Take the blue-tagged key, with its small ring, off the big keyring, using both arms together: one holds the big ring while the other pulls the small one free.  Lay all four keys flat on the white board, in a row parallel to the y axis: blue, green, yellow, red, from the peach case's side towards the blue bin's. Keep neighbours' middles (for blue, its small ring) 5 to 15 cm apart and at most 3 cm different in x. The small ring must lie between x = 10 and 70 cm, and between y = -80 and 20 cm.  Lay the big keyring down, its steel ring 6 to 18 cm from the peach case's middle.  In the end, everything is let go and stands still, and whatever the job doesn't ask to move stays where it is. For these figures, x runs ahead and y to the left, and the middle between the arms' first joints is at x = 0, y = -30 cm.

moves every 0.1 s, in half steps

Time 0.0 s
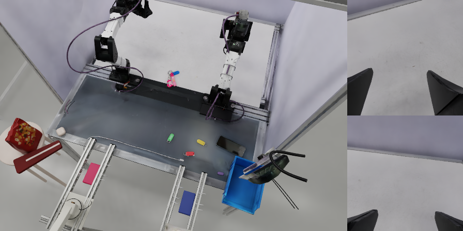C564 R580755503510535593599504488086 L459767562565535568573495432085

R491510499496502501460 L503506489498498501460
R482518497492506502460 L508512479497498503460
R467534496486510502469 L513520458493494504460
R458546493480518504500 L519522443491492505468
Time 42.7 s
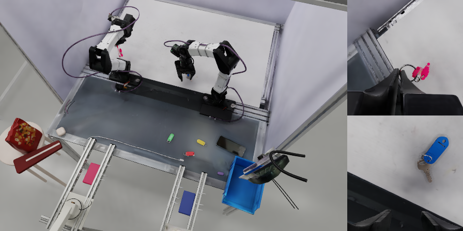C564 R516822470497600509597501525044 L402799521435565540572533561002

R495498432504438501500 L448508481500472494498
R497500434504438501500 L450506476502472493498
R496500436504438501500 L454508475502472493498
R495500439504438501500 L457506470504470492498
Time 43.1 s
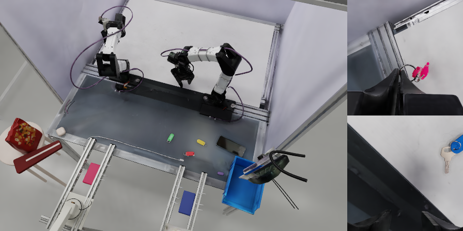C564 R514822460495599509586500551044 L392799515428564525557534575002

R493500439505438503500 L457506470506470492498
R493500441503440503500 L459506465506468492498
R491500442504440505500 L461506464508468493498
R490500444504440507500 L465506463508470493498
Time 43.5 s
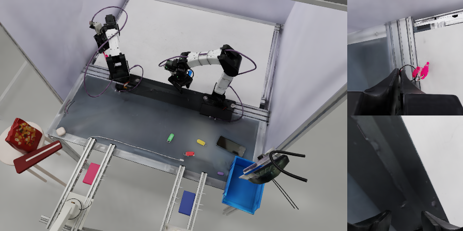C564 R512822451492599508569499573044 L384800506424565508538534586002

R490502442504438507500 L466506461509470495498
R490500442502438508500 L469504457509470495498
R486500444502438508500 L472504459510470497498
R486500444501438508500 L476504458510472497498
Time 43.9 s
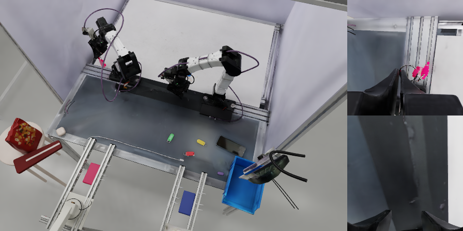C564 R510822442489599507546499589044 L379800495425565490518535592002

R485500442500438506500 L477504457510472497498
R484500440498438507500 L477502455510472499498
R484500438498438507500 L475502456511472501498
R481500437496438508500 L471502457511474501498
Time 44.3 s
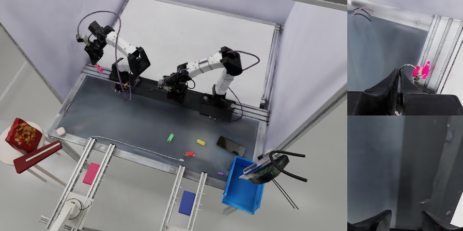C564 R509822433486599504519499598044 L376800483430566473497535593002

R479500437496438508500 L469502457511476503498
R477500436496436508500 L465500459512478504498
R472498435497436509500 L462498460513480506498
R467494431495436510500 L458504461511482507498
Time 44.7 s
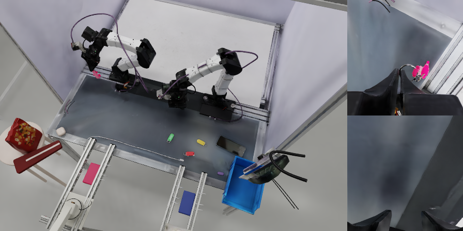C564 R508823425486599501491498600044 L375801471438567459477535591002

R464490430494436513500 L453508461511482507498
R464490428493436511500 L449516460509484508498
R467490426493436511500 L446516459509486510498
R468492422490436509500 L444516457508488512498
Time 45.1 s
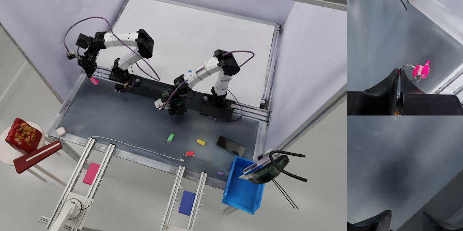C564 R505823416485599496464499593044 L372804461448569449463536586002

R469492420490436509500 L441514456507488515498
R469492418490436509500 L441514454508490516498
R468492414490434509500 L440514450506490517498
R467492412490436509500 L438510447504496520498
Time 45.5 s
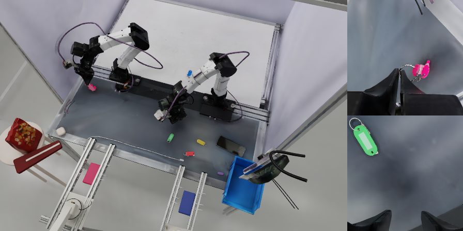C564 R502823406486599490440499580044 L369809451456570443453536581002

R468492409488436508500 L436504445504500520498
R470496409488440508500 L435502443504508520498
R472498408488442508500 L438506445505512515498
R475508409489446506500 L440506446504516513498
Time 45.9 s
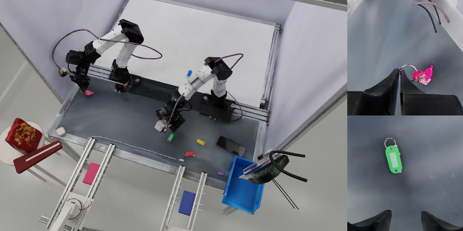C564 R499824395488598485421500562044 L365811440458568439447536577002

R475514409489450506500 L441506448504520511498
R476522421489464506500 L440506452506522513498
R479526431489474506500 L438504457506522513498
R483522449489484506500 L437500462507522515498
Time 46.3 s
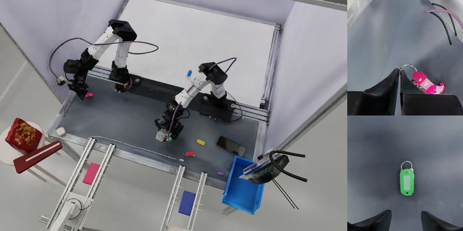C564 R497829387492598484413501550044 L363816431461571441448536578002

R484516457489488506500 L434494460504520518498
R486506465487490506500 L432484453499518521498
R490498470489490506500 L427476444494516525498
R493494473489490506500 L426476442492514526498
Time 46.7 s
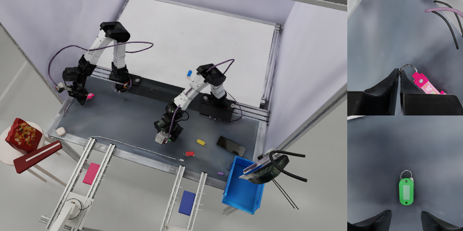C564 R496832385490598482413500549044 L362822426462575446451533580002

R496494476490490503500 L426480440492514526498
R496494476490490503500 L427484444490514527498
R499494477490490503500 L429486445490512527498
R498494480492492502500 L433476457490512527498
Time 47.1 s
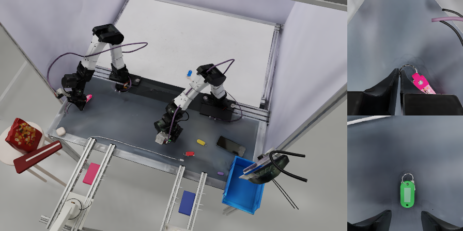C564 R495831383490598480412501548044 L360828420461575446451533581002

R499496484494494502500 L436476460490512527498
R499496492 L438476464490512527498
R497496497 L440478465490512527498
R497496499 L444476470491510524498
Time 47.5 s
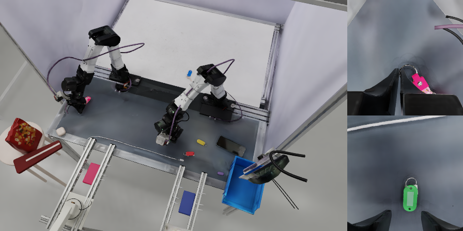C564 R495831382490597478411501545044 L358831417460574446451532581002

R498496501 L448474475491510524498
R498496501 L451476478490510522498
R498496501 L453480480490510522498
L456484481492510520498
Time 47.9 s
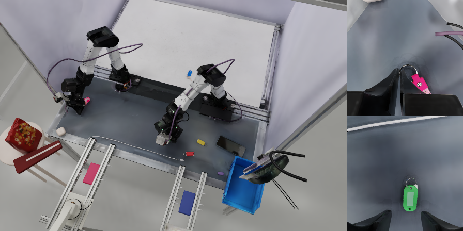C564 R495831382490597478411501545044 L356832416458572445451533581002

L459488484494510519498
L464490487495510518498
L465488490495510518498
L468484492495510518498
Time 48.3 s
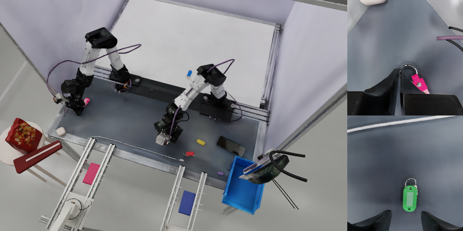C564 R495831381490597478411501545044 L355833415458572445450533580002

L468482494495510516514
L469482495497510516514
L469482495497510516512
L469484495497510516500
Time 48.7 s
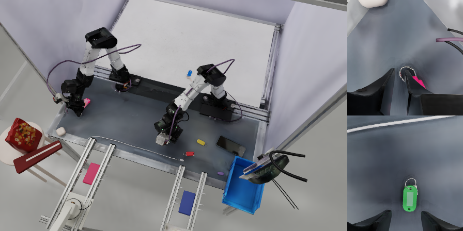C564 R495831381490597478411501545044 L354832415456571445451532581015

L473484496496508514500
L480488496497506509500
L487494500498504507500
L494498500
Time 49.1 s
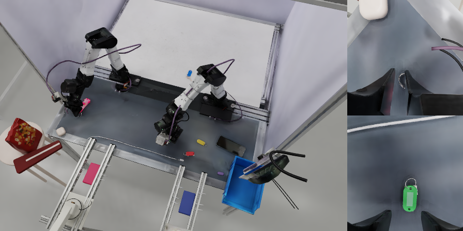C564 R495831381490597478411501545044 L351831414450567445451531582015

hold
hold
hold
L504502501
L504502501
L504502501
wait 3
R492502494 L504488501
R487506487500504500500 L507476502
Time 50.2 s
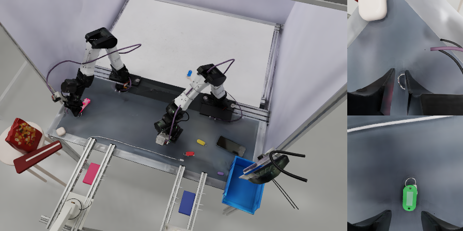C564 R495830381490597478411501545044 L351831414450567446452530582015

R482512483 L507456502
R483524480502506499500 L502434499
R492544488504504494500 L496416495
R500558494504502494500 L491406490
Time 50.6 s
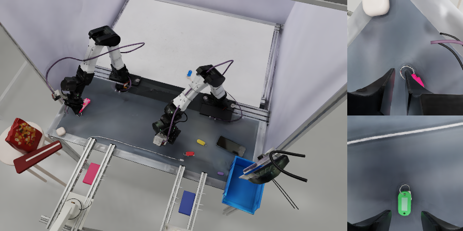C564 R492830379488597477412500547044 L353826415451569446452530582015

R503558495 L489404491
R504552494 L494408494
R508548498 L497418497
R513548502504500494500 L497426497
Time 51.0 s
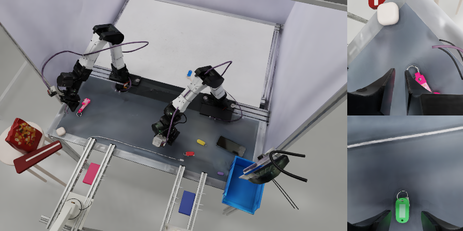C564 R490832378486596476412499548044 L352816415450568446452530582015

R516542503506500492500 L497442499
R516538503506500492500 L497456497
R518538505506500492500 L497466497
R516538505506500492500 L494466496
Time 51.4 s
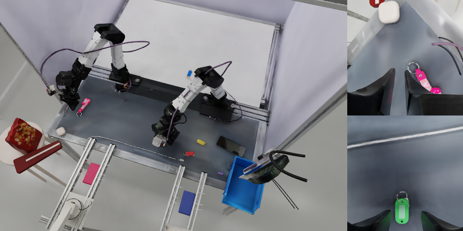C564 R490832378486596476412499548044 L353814415452570447452530583015

R516538503506500492460 L491462492495500504500
R518538503506500492460 L489462491496500506500
R518538505506500492468 L489464491494500506500
R516534503504500492500 L492474494495500504500
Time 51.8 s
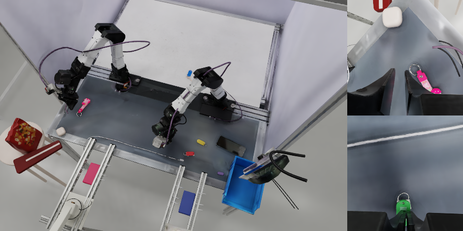C564 R491834378487597478412499548000 L352810414450568446452530582015

R512524504 L497490499
R509520503
R509506503 L499504503
R509494503 L499504503
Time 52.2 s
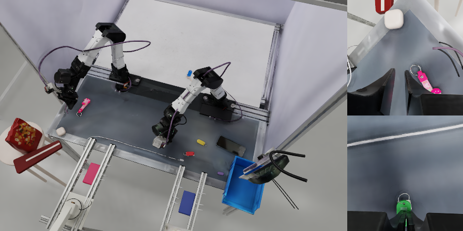C564 R491834378487597478412499548000 L352809414450567445451530582015

R509492503 L499504503
R509484503 L500504500
R509478503 L500504500
R509472503 L502504499
R507466502
R506460500
R499454496
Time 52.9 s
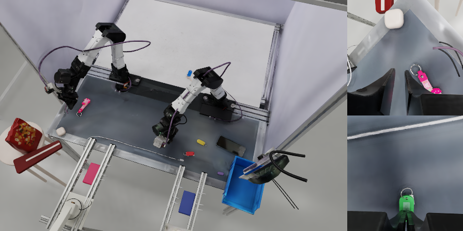C564 R493834380491598480412501548000 L352809414450567445451531582015

R496454493
R493456492495498504500
R493460492495498504500
R492462490496498506500
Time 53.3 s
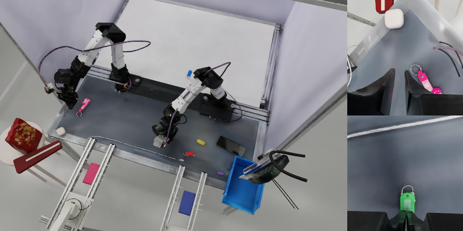C564 R493833380492598481412502548000 L352809414450567445451531582015

R490462489494498506500
R490462489494498506500
R491464490494498506500
R494472494496500506500
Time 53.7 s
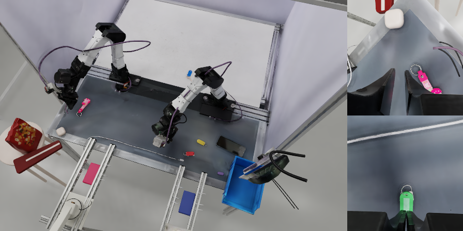C564 R492829379489597479412501548000 L352809414450567445451531582015

R497484497
hold
R503506501
R503506501
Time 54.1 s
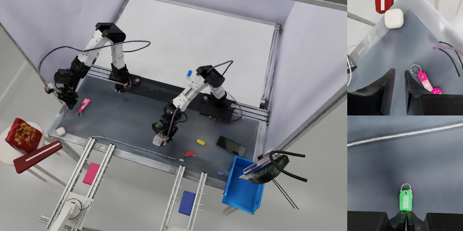C564 R492828379488597479412500548000 L352809414450567445451531582015

R502506499
R502506499
R502506499
R500506500
R500506500
R500506500
R500506500
R501506502
R500506500
R500506500
R501506502
R500506500
R500504500
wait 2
R501500504500500500540
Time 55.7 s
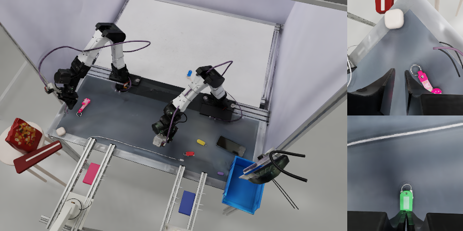C564 R492828379489597479412500548003 L352809414450567445451531582015

R505500509498500501540
R507500515498500501537
R511500520500500500506
R508496518
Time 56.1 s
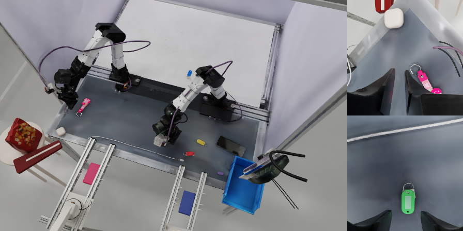C564 R494830380490597480412501548043 L352809414450567445451531582015

R504488513
R502484514
R502484512
R499482511
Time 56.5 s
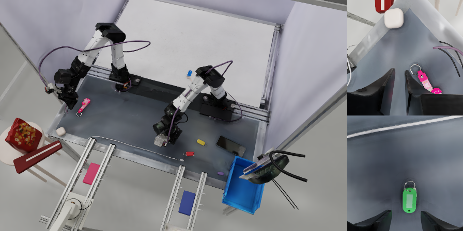C564 R494831380491598480412502548043 L352809414450567445451531582015

R497482509496498506500
R497482509
R497482509
R496484508
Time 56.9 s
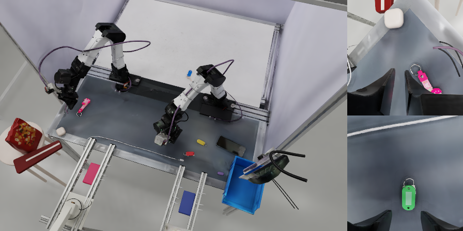C564 R494829381490597479412501548043 L352809414450567445451531582015

R497490503
hold
R503504501
R503506501
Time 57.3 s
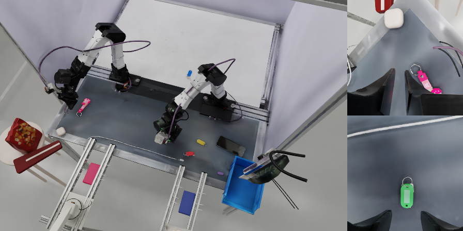C564 R494828381488597478412500547043 L352809414450567445451531582015

R503504501
R503504501
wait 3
R497506490
R495512485
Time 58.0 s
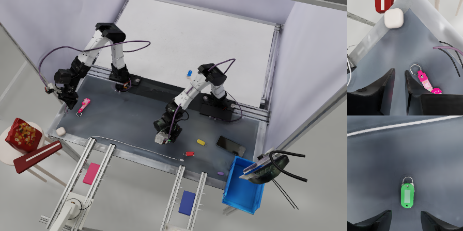C564 R494828381489597478412500547043 L352809414450567445451531582015

R493520477
R489528472
R492540475
R493546477
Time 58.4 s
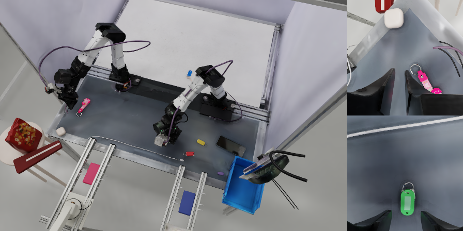C564 R493832380489597478411501546043 L352809414450567445451531582015

R492544482
R499548490
R504540494
R504528494
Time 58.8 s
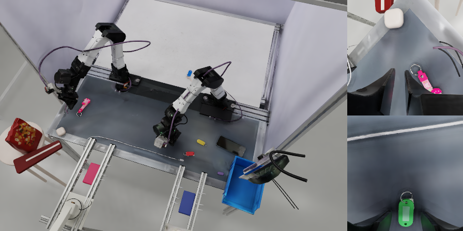C564 R492835379488597477411500546043 L352809414450567445451531582015

R500500500500500500500
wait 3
R500502500
R500504500
R500504500
R500504500
R500504500500500500460
R500504500500500500460
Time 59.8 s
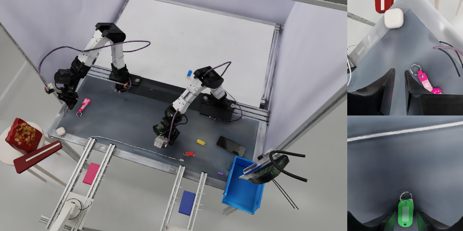C564 R492835379488597477411500546026 L352809414450567445451531582015

R502504499500500500469
R503504501500500500480
R503504501500500500480
R503504501501500497480
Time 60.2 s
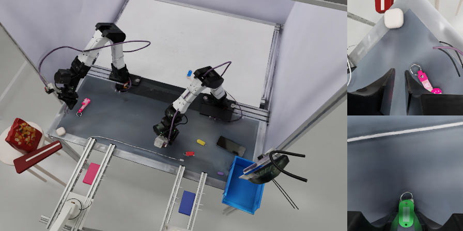C564 R492835379487596477411499546021 L352809414450567445451531582015

R503490501
R503476501
R503456501
R503438501
R497438499
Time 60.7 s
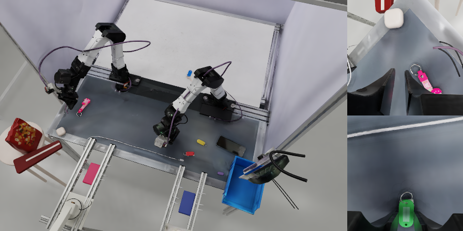C564 R493834380490597479411501546021 L352809414450567445451531582015

R494444494
R494458496
R494466496
R492468494
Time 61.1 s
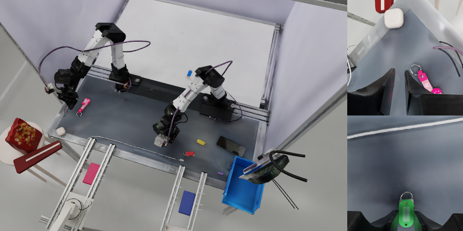C564 R494831380490597479411501546021 L352809414450567445451531582015

R491468492
R491472492496500506490
R494480496
R497490499
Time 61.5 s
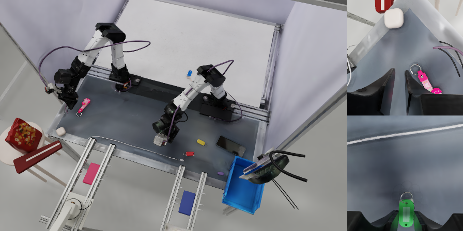C564 R492827379488597477411500546021 L352809414450567445451531582015

hold
hold
R500504500
R499504498
R500504500
R500504500
R498504501
hold
R500504500
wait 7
R504498511
R510490524502504499490
R519482544502514499490
R529474562502526499490
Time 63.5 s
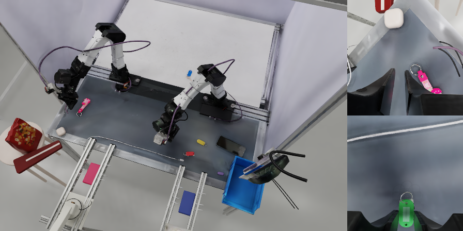C564 R493827381488597477412500548021 L352809414450567445451531582015

R535470575502538499490
R536470579502546499490
R539484582503554497490
R543496585504558494490
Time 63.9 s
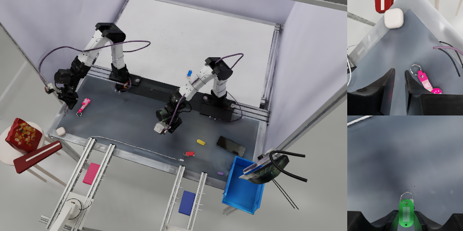C564 R497822391482596478423501563021 L352809414450567445451531582015

R543500585504562494490
R539500582505562496490
R538500576506564498490
R537500574506564498490
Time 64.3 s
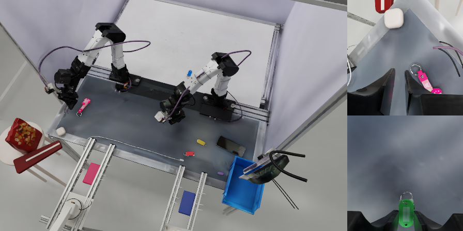C564 R501822402478596483442501582021 L352809414450567445451531582015

R536502572505564496490
R534504573505564496490
R536504572505564496490
R538506572504564494490
